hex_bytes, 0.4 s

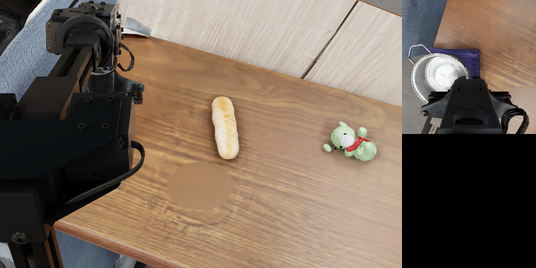R -126 515 386, -12 99 -1, 99 12 7, 10. Camera 589, 0 82 57, 100 0 0

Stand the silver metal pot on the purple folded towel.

81980A8DB800800800FFF
